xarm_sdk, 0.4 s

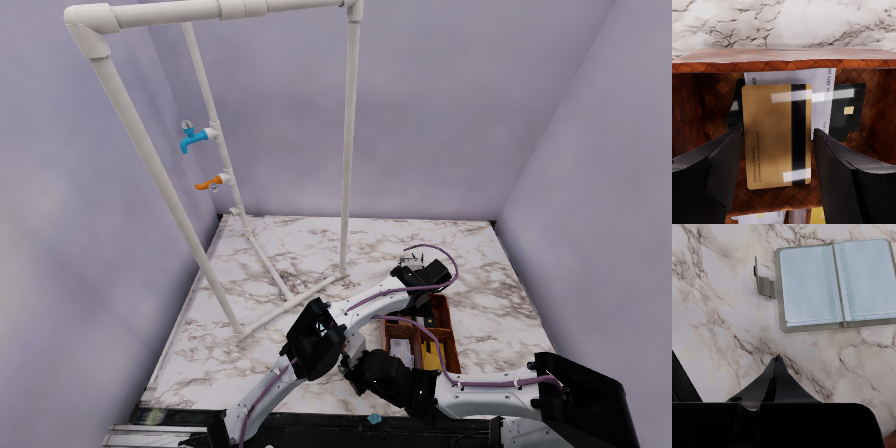R 166 50 68, 51 71 -48, 81 -58 0, 0. L 329 -143 62, 46 -15 -87, -6 -99 14, 53. Camera -85 68 834, 71 0 -71, 2 -100 1
right.set_servo_cartesian([165.8, 50.5, 68.3, -179.6, -61.2, 54.2])
right.set_gripper_position(0)
left.set_servo_cartesian([328.8, -142.9, 61.7, 170.8, -27.9, 0.7])
left.set_gripper_position(505)

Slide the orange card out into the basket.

right.set_servo_cartesian([165.8, 49.5, 65.4, -179.9, -60.4, 54.2])
left.set_servo_cartesian([337.1, -148.3, 64.6, 169.4, -30.5, 1.6])
left.set_gripper_position(456)
